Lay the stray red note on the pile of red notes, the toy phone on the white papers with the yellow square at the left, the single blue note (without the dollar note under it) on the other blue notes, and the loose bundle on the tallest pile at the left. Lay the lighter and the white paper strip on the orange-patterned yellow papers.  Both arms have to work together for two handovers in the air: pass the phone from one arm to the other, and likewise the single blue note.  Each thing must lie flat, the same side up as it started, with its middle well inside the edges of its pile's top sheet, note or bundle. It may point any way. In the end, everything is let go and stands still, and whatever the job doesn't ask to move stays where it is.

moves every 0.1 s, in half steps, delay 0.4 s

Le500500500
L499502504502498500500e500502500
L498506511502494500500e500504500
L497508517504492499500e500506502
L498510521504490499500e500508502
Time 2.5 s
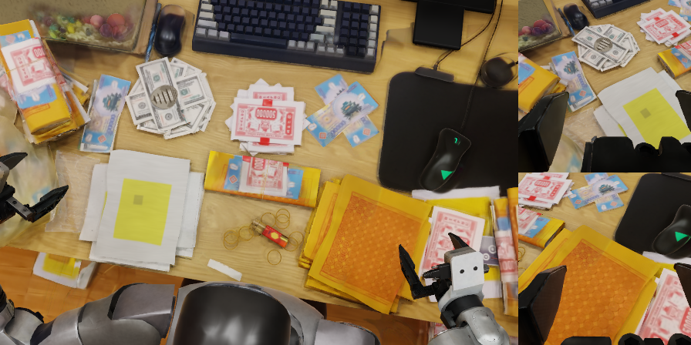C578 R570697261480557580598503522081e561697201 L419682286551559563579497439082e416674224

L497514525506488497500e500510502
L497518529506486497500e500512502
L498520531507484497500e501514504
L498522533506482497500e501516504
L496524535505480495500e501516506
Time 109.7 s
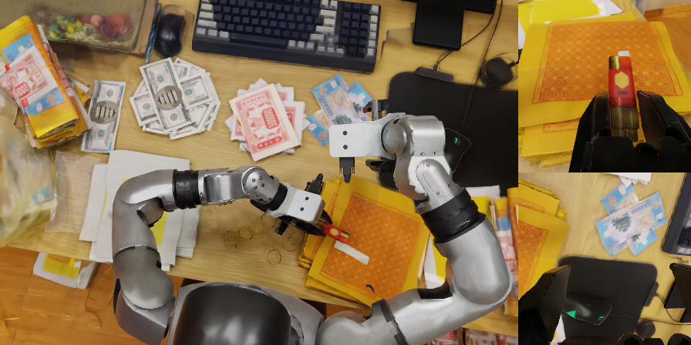C578 R546688303488595528494471595075e568649248 L535719268577550460454499411021e455692277

L532554508503494504490
L515550505
L506540497
L501522494
L502510489
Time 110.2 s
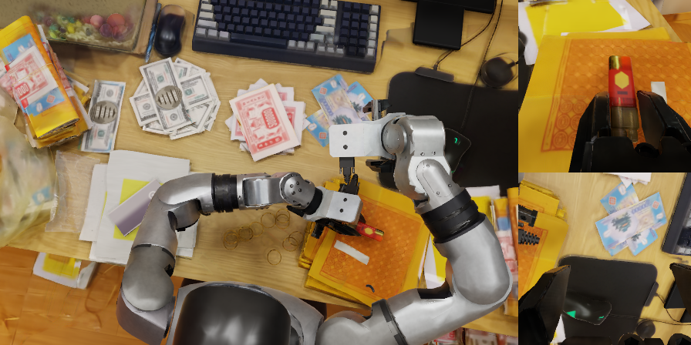C578 R546688303488595528494471595075e568649248 L550723269579551466462497407021e469694276

L502504489502504500516
L502504489502504500516
L502504489502504500512
L502504489
L501502492
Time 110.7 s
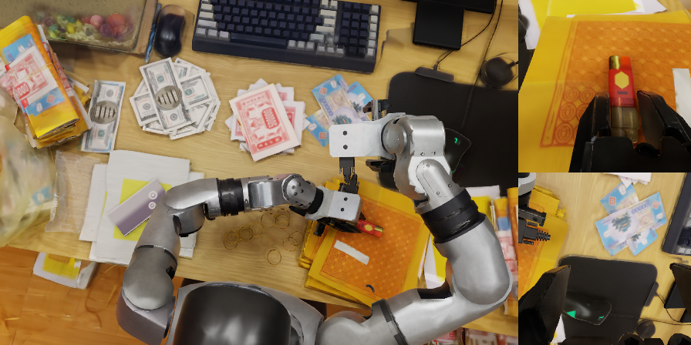C578 R546688303488595528494471595075e568649248 L551729270580551468464498407022e471696274

L501502494
L499500496
L500484498
L498468498
L489442508498498500511
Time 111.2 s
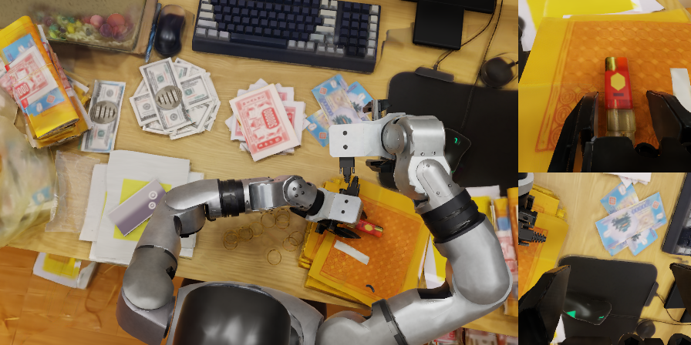C578 R546688303488595528494471595075e568649248 L551729269579552468463499407036e471696274

L484422513500498500511
L475408517500498500530
L470400516498498498525
L480430512498498498513
L493464503
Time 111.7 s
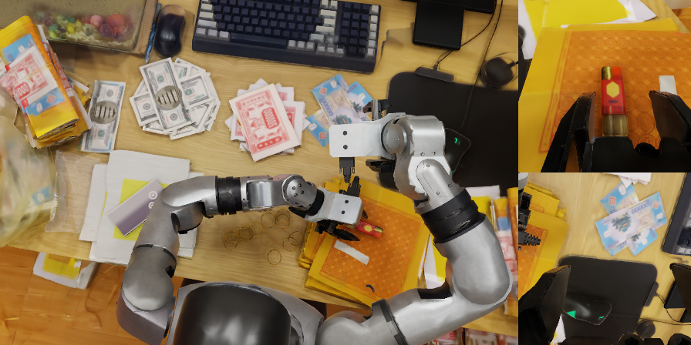C578 R546688303488595528494471595075e568649248 L550723269579552467462499408043e470694276

L501488504
L501490506
L501492506
L501492506
L501494506
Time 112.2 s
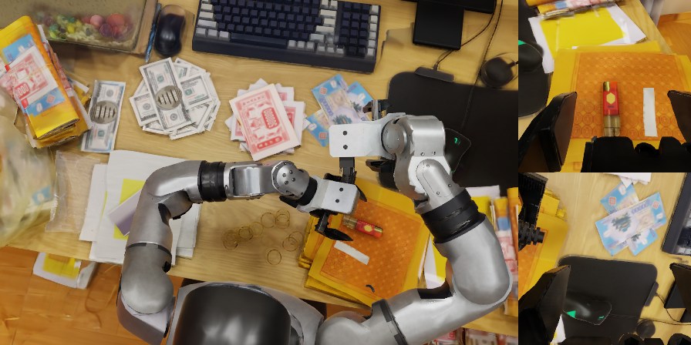C578 R546688303488595528494471595075e568649248 L545710271578552466462498408070e466688280

L501496504
L501498504
hold
hold
hold
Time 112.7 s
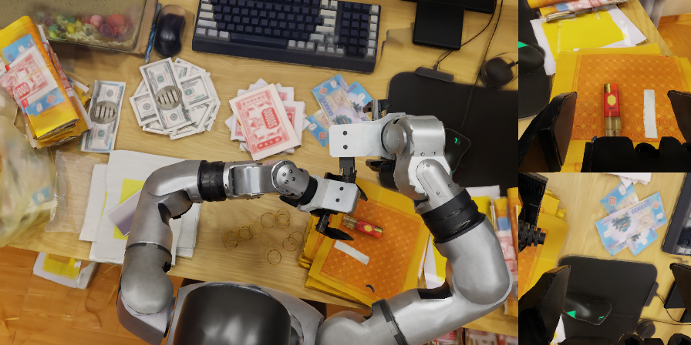C578 R546688303488595528494471595075e568649248 L546709271579552467462498407070e466688280

hold
hold
hold
hold
hold
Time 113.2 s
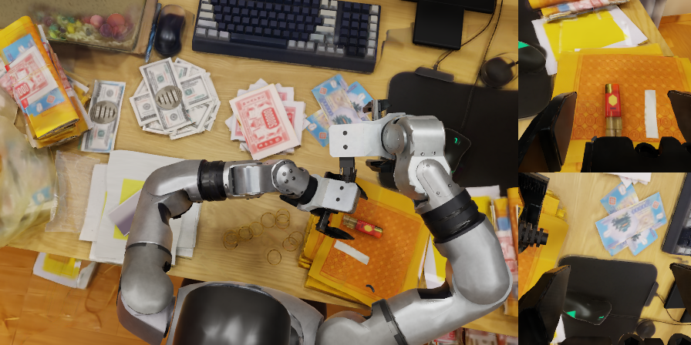C578 R546688303488595528494471595075e568649248 L546709272579552467463498407070e466688280

hold
hold
hold
hold
hold
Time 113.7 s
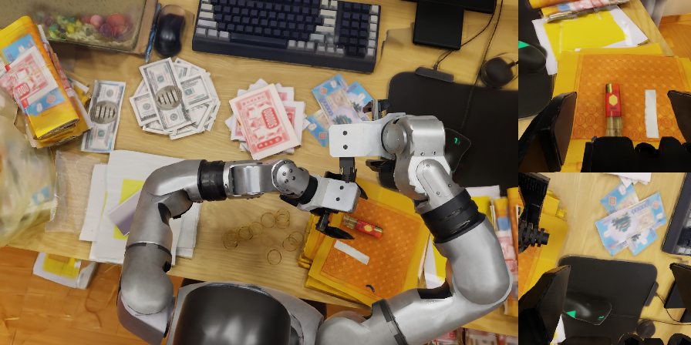C578 R546688303488595528494471595075e568649248 L546709272579552467463498407070e466688280

done
